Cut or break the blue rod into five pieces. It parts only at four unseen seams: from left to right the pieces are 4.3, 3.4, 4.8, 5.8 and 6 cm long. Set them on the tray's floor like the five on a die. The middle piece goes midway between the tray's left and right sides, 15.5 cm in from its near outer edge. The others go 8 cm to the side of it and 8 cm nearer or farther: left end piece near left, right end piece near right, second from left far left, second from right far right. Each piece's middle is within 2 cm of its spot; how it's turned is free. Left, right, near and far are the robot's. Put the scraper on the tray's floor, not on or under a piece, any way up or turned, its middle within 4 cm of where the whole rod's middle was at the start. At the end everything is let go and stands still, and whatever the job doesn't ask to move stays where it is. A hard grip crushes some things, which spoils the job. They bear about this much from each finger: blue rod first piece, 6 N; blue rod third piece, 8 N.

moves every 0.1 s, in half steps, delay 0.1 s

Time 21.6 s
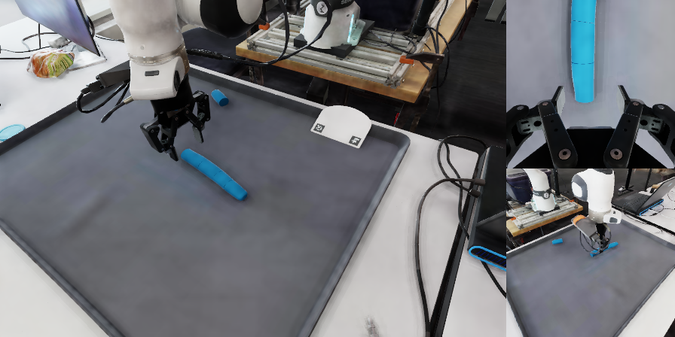C545 R455605372500600501433501426065e510465443

R503496503
R503496503
R503496503
R503496503
R503496503
R503496503
R503496503
R501496502
R501496502
R503496503
R503498503
R503500503
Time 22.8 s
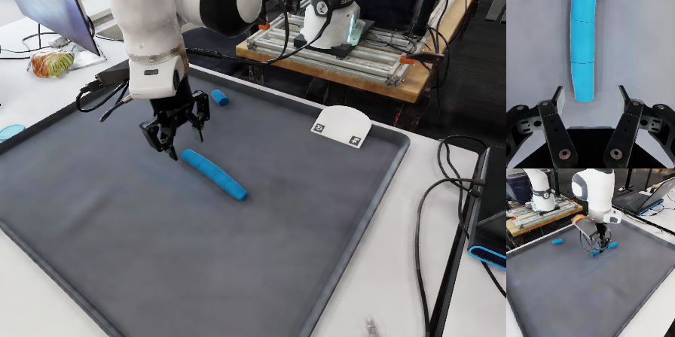C545 R455605371500600501433501426065e510465443

R503500503
hold
hold
hold
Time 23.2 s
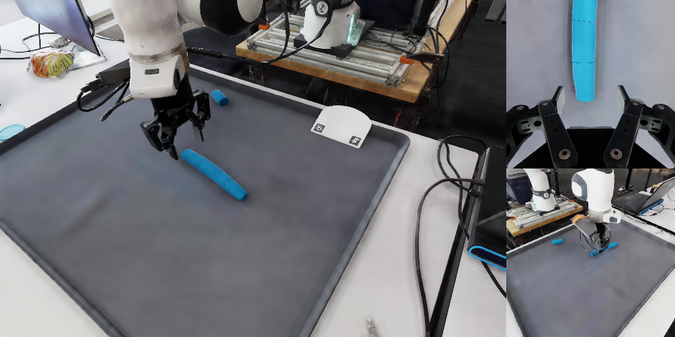C545 R455605372500600501433501426065e510464443

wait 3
R501508502
R505514505
R508530508498498501500
R510544509
R507552506
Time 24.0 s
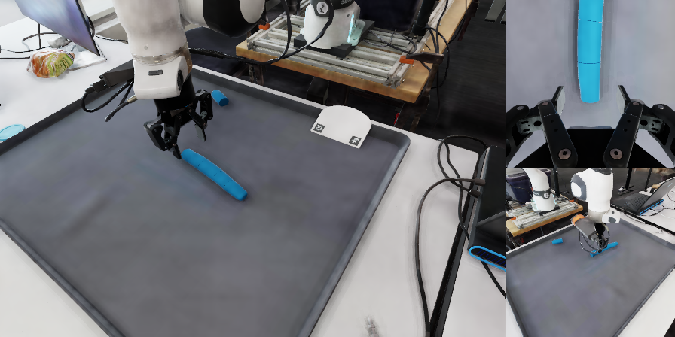C545 R457606374501600502433502426065e510464443

R502558500
R496548493
R493540488
R491534486
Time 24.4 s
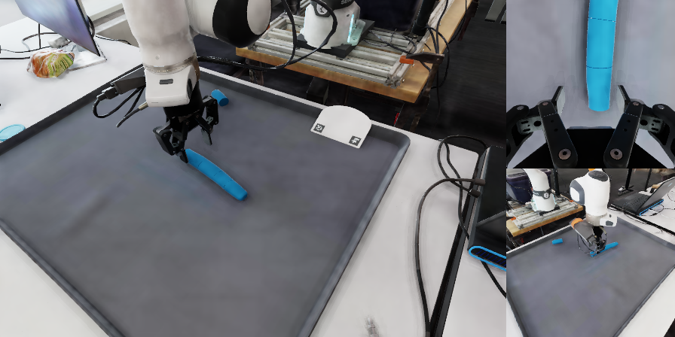C545 R458611376501600502433502426065e510466442

R489528485
R490524483
R490522483
R490520483
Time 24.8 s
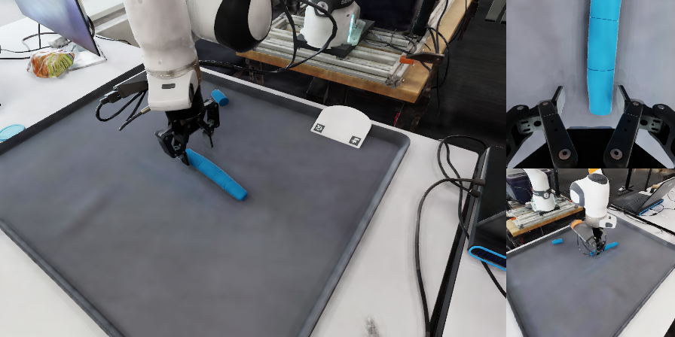C545 R458613376501600502433502426065e509467441

R490518483
R490518483
R490518483498498501460
R489516485498498501460
R491512487498498500460
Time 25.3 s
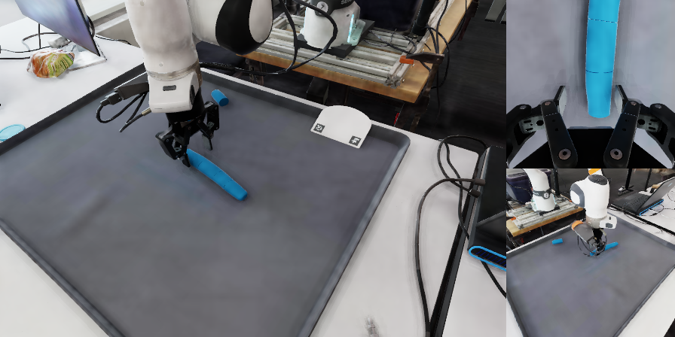C545 R458614375500600501433501426056e509467441

R492508492498500500460
R493502496500500500460
R498500501500500498468
R499500504500500498478
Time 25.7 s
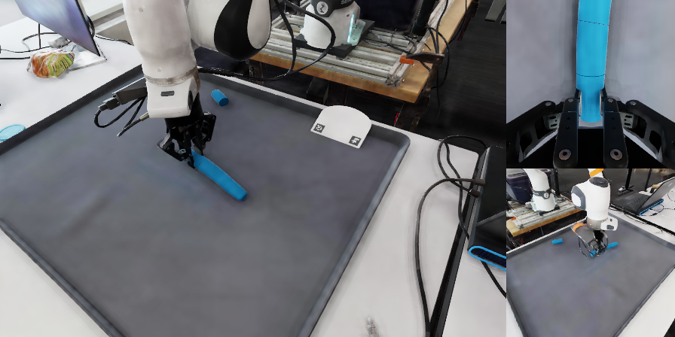C545 R457616373499600500433500426023e508469440

R499500504500500498479
R499500504500500498479
R499500504500500500479
hold
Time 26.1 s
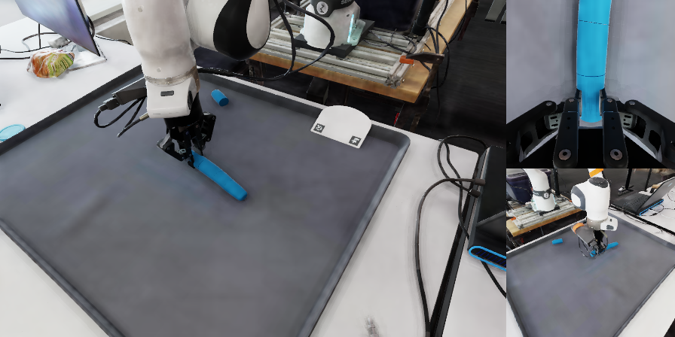C545 R457616373500600500433500426022e507469440

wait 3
R501496504507500496490
R501494504513500491490
R501490504525500483490
R502486500532500479490
